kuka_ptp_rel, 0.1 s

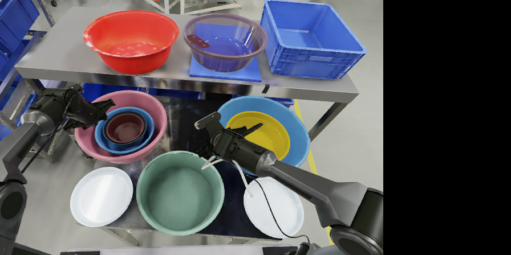R joints 44 94 -68 -38 52 36, 347 -116 145, 59 -10 -80, -34 87 -36, 29. L joints -1 96 -76 0 47 -33, 419 295 157, 46 1 -89, -48 84 -24, 25. Camera -14 8 701, 60 -4 -80, -1 -100 4

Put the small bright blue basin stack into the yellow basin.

R: PTP_REL {A1 -0.19, A2 0.20, A3 0.65, A4 -0.45, A5 -0.76, A6 0.56}
R: GRIP(29.7)
L: GRIP(26.2)
